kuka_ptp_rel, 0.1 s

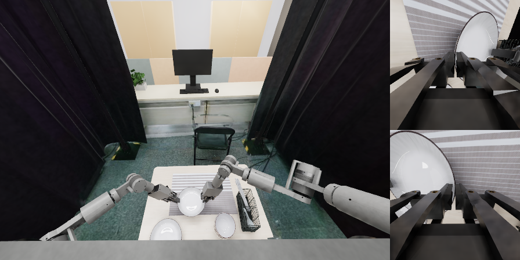R joints 137 -87 -141 -57 49 73 52, 436 -62 96, -2 22 -97, 4 -97 -22, 5. L joints 75 96 -65 -73 -34 61 -37, 434 118 97, 2 -55 -84, 4 -84 55, 3. Torso joints 59. Base. Camera 106 -1 1003, 74 0 -67, 0 -100 -1

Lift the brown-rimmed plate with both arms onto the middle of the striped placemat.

R: PTP_REL {A1 0.07, A2 0.22, A3 0.04, A4 0.66, A5 0.39, A6 -0.33, A7 -0.77}
R: GRIP(0.0)
L: PTP_REL {A1 -0.69, A2 0.27, A3 0.04, A4 1.22, A5 -0.21, A6 -0.45, A7 0.15}
L: GRIP(0.0)
